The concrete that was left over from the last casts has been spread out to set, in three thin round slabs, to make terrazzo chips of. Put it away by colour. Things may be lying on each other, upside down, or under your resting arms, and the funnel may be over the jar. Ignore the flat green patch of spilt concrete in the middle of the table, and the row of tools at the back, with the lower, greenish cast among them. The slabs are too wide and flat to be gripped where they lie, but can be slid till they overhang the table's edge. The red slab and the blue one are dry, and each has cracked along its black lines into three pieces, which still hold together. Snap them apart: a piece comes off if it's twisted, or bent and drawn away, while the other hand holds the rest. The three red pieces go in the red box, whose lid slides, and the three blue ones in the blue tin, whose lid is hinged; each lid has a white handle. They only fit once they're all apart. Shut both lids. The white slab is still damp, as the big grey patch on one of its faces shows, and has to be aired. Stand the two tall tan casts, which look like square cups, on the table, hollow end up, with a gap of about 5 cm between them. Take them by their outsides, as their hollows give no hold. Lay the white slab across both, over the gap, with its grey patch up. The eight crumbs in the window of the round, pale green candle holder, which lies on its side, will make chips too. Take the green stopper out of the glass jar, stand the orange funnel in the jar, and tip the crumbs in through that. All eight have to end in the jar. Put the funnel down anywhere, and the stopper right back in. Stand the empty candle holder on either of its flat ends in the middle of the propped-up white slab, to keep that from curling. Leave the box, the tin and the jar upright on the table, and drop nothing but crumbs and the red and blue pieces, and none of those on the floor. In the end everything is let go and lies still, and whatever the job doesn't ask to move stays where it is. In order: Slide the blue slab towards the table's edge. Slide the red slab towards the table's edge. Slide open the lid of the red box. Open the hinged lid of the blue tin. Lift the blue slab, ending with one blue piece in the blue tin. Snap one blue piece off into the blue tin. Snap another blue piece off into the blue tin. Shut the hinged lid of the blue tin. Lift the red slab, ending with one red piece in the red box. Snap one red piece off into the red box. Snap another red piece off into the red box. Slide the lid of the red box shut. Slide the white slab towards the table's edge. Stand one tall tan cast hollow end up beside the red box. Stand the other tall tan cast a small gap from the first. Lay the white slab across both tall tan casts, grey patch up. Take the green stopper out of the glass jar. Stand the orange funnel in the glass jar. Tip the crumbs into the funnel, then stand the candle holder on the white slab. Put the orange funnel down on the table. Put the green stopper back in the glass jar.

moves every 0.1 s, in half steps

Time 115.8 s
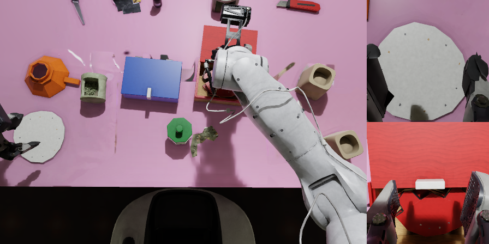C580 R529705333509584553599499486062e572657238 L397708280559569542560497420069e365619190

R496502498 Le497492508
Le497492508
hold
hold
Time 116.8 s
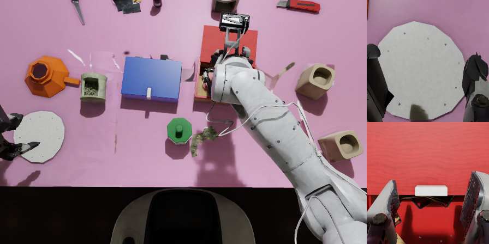C580 R530709334509578562599499487062e572663232 L396709280559569542560497420069e365618190

R502526496e477526471
R497522496
R500520496502500502500
R502518498
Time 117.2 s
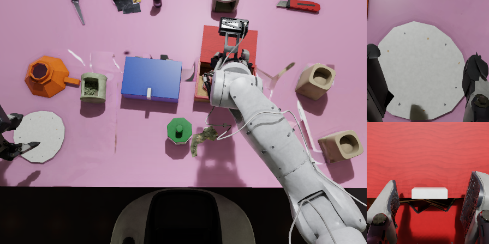C580 R530713333509577564599499487062e569666228 L396709280559569542560497420069e365618190

R500520496
R500516498e482512486
R500510498500500500493e481512488
R500508496500502500493
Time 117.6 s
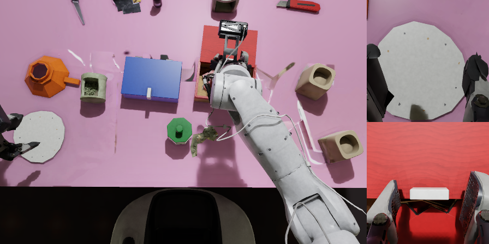C580 R530715333509576564599499487058e566668226 L396709280559569542560497420069e365618190

R500504498500500500486
R500502500500500500486
R500502500500500500486
R500502500500500500486
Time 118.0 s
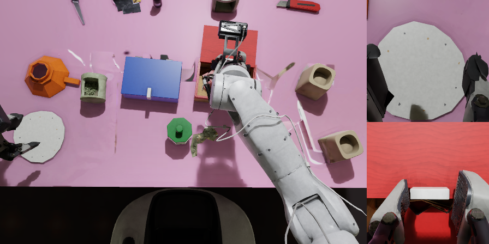C580 R529715333509576564599499487040e566668226 L396709280559569542560497420069e365618190

R502500500500500500486
R504502498500500500486
R502502498500500500493
R502502498500502500493
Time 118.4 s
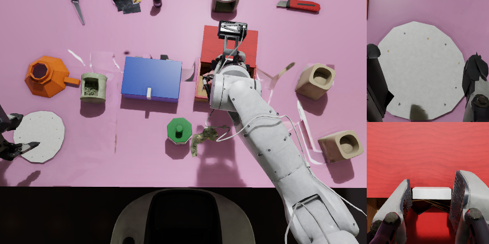C580 R529715333509576564599499487038e566668226 L396709280559569542560497420069e365618190

R502502500500502500493
hold
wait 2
R498502469
R495502439
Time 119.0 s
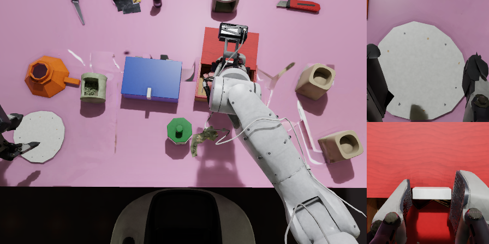C580 R529715330509576564599500486038e567669224 L396709280559569542560497420069e365618190

R493502441
R493502443e502524450
R491502440e495526445
R491502440
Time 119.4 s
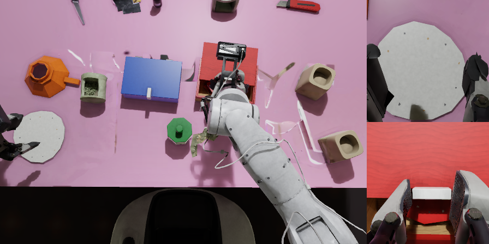C580 R528715318510576564599499486038e568673214 L396709280559569542560497420069e365618190

R492502463
R493502471e486514468
R494502469e478516463
R494502469
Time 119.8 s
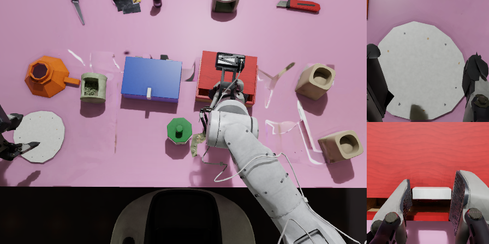C580 R527715313510576565599499487038e567675208 L396709280559569542560497420069e365618190

R495502473
R494502479
R494502481e477510471
R496502481e472510468
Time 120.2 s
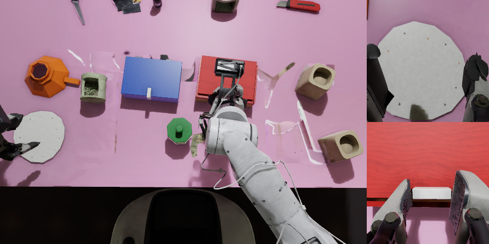C580 R527715309510576565599499487038e566677204 L396709280559569542560497420069e365618190

R494502479
R494502481
R495502487
R497502494e489502489
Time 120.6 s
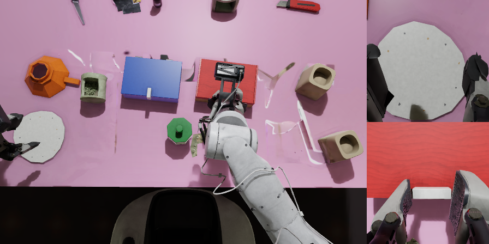C580 R527715307509576564599499486037e564677201 L396709280559569542560497420069e365618190

R497502496e489502491
R497502496
R498502496
R498502496
R498502498
R498502498
R498502498
R498502498
R498502498
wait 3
L489518523
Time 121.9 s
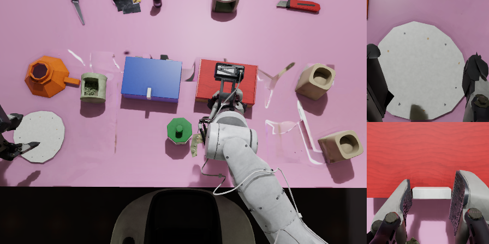C580 R527715307509576564599499486037e563678200 L396709280559569542560497420069e365620191

L479536544
L480534552
L482532552e521548545
L483534544e518536551
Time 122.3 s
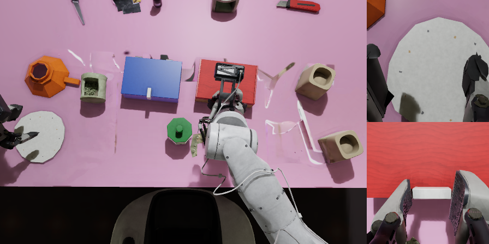C580 R527715307509576564599499487037e563678200 L391717288559569542560497420069e370632196

L486534535
L490526529
L496516520
L499514510e501496524
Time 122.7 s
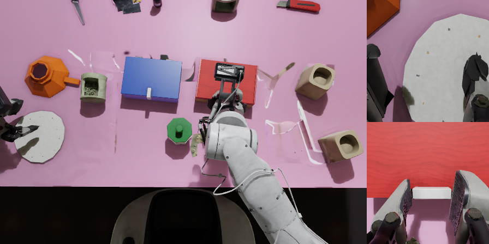C580 R527715307509576564599499487037e563678200 L389722293559569543561497420069e373637203

L502518504e499492522
L496522500
L498518502
L504516502
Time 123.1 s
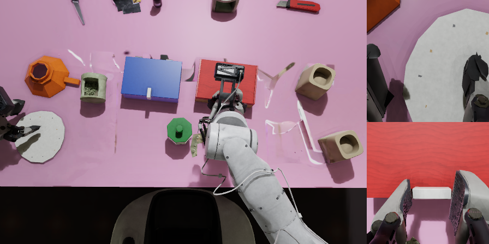C580 R527715307509576564599499487037e563678200 L389725293559569542560497420069e373637206

L504516500
L504516500e502496518
L502512500e500490520
L498506500
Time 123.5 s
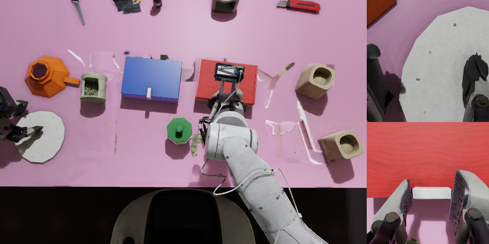C580 R527715307509576564599499487037e563678200 L389728293559569542560497420069e374636208

hold
hold
hold
hold
R498502498498500500525 L517500480
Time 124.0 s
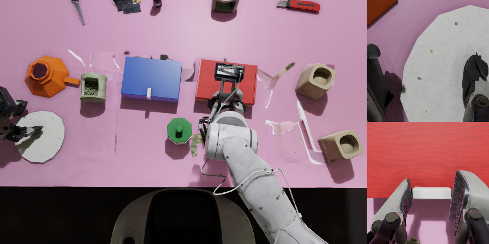C580 R526715306509577564599499487040e563678200 L389728293559569543561497421069e373636207

R498502498498500500525 L533500460
R503496506502500498518 L542504439
R507490511e483502492 L546504435
R513460508e485502492 L541504441
